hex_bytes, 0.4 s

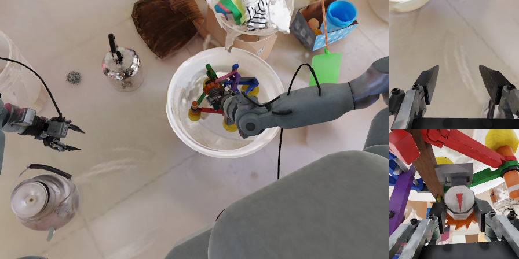R 74 943 449, -30 73 61, -90 -1 -44, 36. L -384 895 255, 50 87 -3, -10 3 -99, 57. Camera 1198, 0 95 31, 100 0 0

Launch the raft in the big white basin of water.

9867F69BB8008037FEFFF8008008008008008006B7
